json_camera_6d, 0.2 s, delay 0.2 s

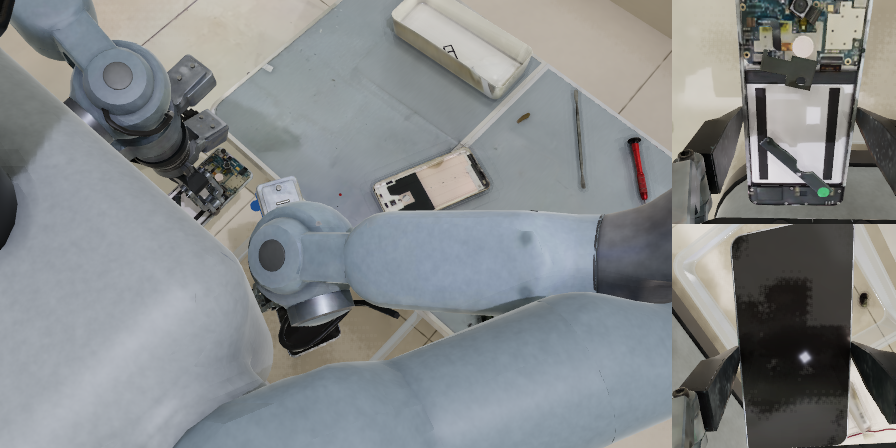R -46 90 878, -6 22 97, 95 -28 12, 73. L -193 -39 946, 6 32 95, 76 60 -25, 72. Camera 1126, 0 -37 -93
{"right": {"position": [-0.046, 0.090, 0.878], "rotation": [-0.295, -0.936, 0.195, 0.954, -0.276, 0.119], "gripper": 0.073}, "left": {"position": [-0.193, -0.039, 0.946], "rotation": [0.650, -0.731, 0.207, 0.757, 0.603, -0.250], "gripper": 0.072}}

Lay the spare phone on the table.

{"right": {"position": [-0.035, 0.061, 0.860], "rotation": [-0.233, -0.954, 0.188, 0.971, -0.219, 0.092], "gripper": 0.059}, "left": {"position": [-0.195, -0.029, 0.966], "rotation": [0.650, -0.730, 0.213, 0.759, 0.604, -0.245], "gripper": 0.058}}
